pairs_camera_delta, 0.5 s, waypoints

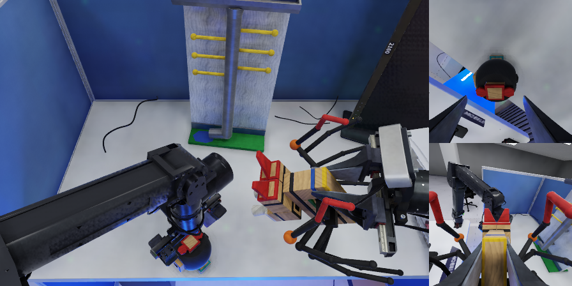R 150 57 412, -96 -6 27, 20 -81 55, 31. L -50 204 621, 0 66 76, 71 -53 46, 87. Camera 703, 1 -65 -76

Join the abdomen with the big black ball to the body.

R: position x=+0 y=+0 z=+0 rotation rx=-0.1 ry=+0.0 rz=+0.0 grip=-31 | L: position x=-1 y=+22 z=+28 rotation rx=+0.6 ry=-0.2 rz=-0.6 grip=+1
